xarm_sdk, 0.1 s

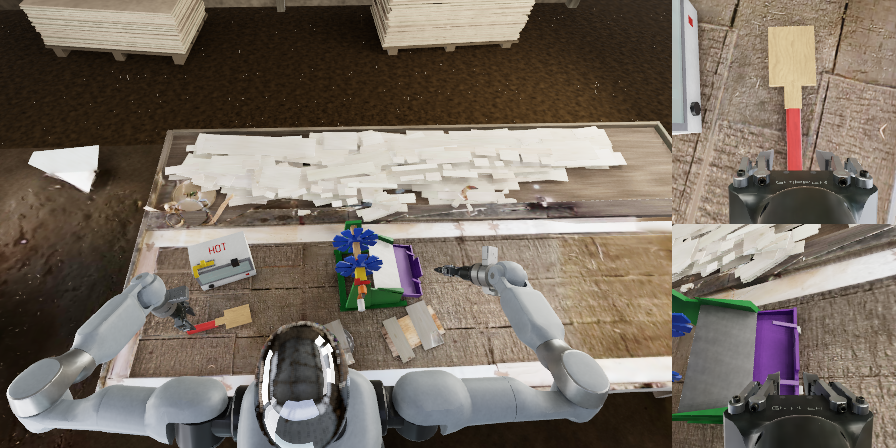R 487 -450 176, 48 39 -79, 5 -91 -42, 27. L 359 429 80, 4 -17 -98, -97 -23 0, 52. Camera -109 -34 1412, 54 -3 -84, -4 -100 2
right.set_servo_cartesian([486.5, -449.7, 175.7, -151.9, -26.9, -10.5])
right.set_gripper_position(229)
left.set_servo_cartesian([358.7, 429.2, 80.2, 180.0, -10.2, -76.9])
left.set_gripper_position(436)

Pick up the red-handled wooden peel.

right.set_servo_cartesian([486.5, -449.4, 175.6, -152.0, -26.9, -10.5])
right.set_gripper_position(236)
left.set_servo_cartesian([356.9, 434.9, 75.2, 179.2, -9.4, -76.0])
left.set_gripper_position(437)
